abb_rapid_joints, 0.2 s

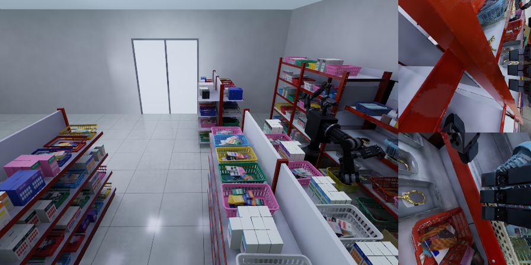R joints 91 -56 -129 -110 79 -75 -60, 374 -275 390, 61 40 -68, -68 71 -19, 37, tips -111 -65 131, -105 -108 132, -81 -126 132, -58 -145 125. L joints 85 -34 41 82 11 124 108, 289 513 598, 94 1 -34, -9 -95 -30, 114, tips -112 41 144, -161 175 130, -136 196 130, -109 215 122. Camera -1216 -2143 1437, -9 90 -43, 100 10 0
T_ROB_R: MoveAbsJ [90.9,-56.0,-129.1,-110.1,78.6,-74.8,-60.3], vmax, fine, tool0;
T_ROB_R: g_MoveTo 37.4;
T_ROB_R: Set_thumb [-111.2,-65.0,130.8];
T_ROB_R: Set_index [-105.3,-107.7,131.7];
T_ROB_R: Set_middle [-81.3,-126.4,131.9];
T_ROB_R: Set_ring [-58.3,-145.0,124.5];
T_ROB_L: MoveAbsJ [85.3,-34.0,40.7,81.7,11.2,123.8,108.2], vmax, fine, tool0;
T_ROB_L: g_MoveTo 114.0;
T_ROB_L: Set_thumb [-111.5,41.4,144.1];
T_ROB_L: Set_index [-161.1,174.6,129.6];
T_ROB_L: Set_middle [-135.6,196.4,129.5];
T_ROB_L: Set_ring [-108.9,215.0,121.5];

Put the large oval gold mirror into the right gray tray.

T_ROB_R: MoveAbsJ [93.9,-54.3,-130.1,-116.3,82.4,-60.5,-66.8], vmax, fine, tool0;
T_ROB_R: g_MoveTo 36.5;
T_ROB_R: Set_index [-105.0,-107.2,131.5];
T_ROB_R: Set_middle [-81.1,-126.0,131.8];
T_ROB_R: Set_ring [-58.0,-144.4,124.4];
T_ROB_L: Set_index [-160.6,174.1,129.9];
T_ROB_L: Set_middle [-135.4,196.1,129.7];
T_ROB_L: Set_ring [-108.6,214.6,121.7];
